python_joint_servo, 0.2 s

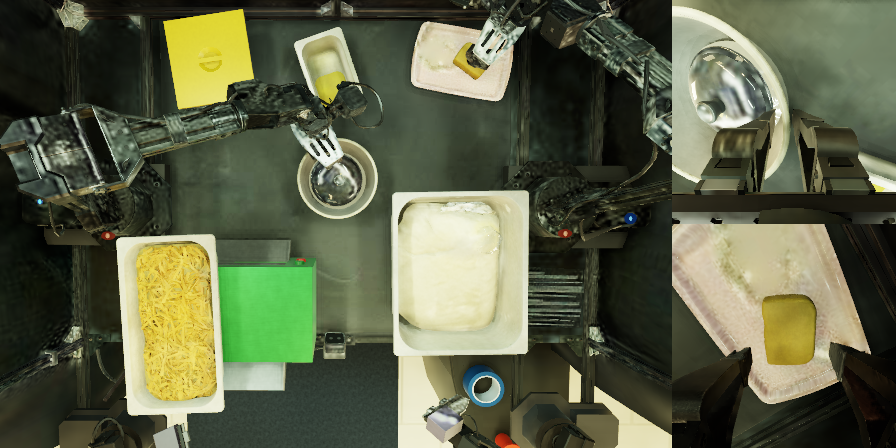R joints -66 8 24 6 52 -33, 332 -302 83, 5 10 -99, 81 -59 -2, 62. L joints 22 24 4 -14 60 -7, 122 39 64, -18 -11 -98, 80 56 -21, 15. Camera 0 -1 871, -5 0 -100, 0 -100 0
right.servo_j([-1.152, 0.139, 0.422, 0.102, 0.915, -0.576])
right.gripper.move(0.062)
left.servo_j([0.386, 0.412, 0.075, -0.244, 1.051, -0.119])
left.gripper.move(0.015)

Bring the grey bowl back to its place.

right.gripper.move(0.063)
left.servo_j([0.386, 0.412, 0.075, -0.246, 1.051, -0.119])
left.gripper.move(0.038)
